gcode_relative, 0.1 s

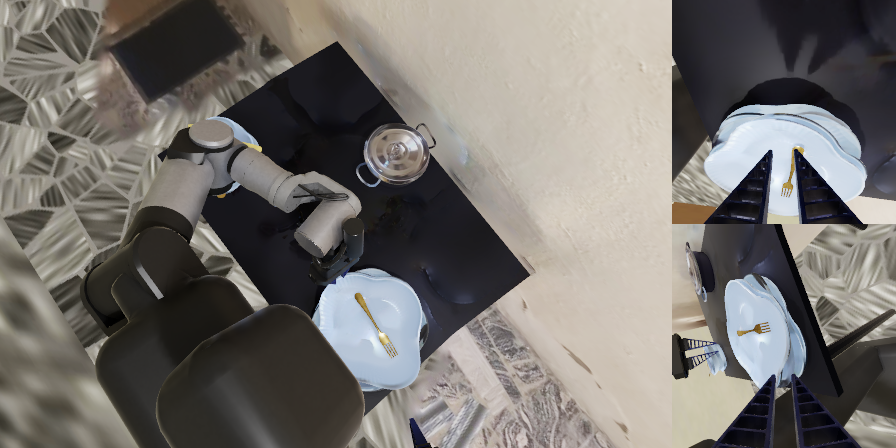R 172 -269 130, 36 66 -65, -31 -58 -76, 18. L 244 78 112, -11 -18 -98, 99 1 -11, 23. Camera 164 -13 1098, 15 19 -97, 78 -62 0

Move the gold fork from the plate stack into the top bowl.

T1 G91 G1 X0.0 Y0.0 Z0.0 A0.0 B0.0 C0.0 S18.4
T2 G91 G1 X0.6 Y-14.4 Z-2.1 A0.0 B-0.2 C-1.0 S23.9
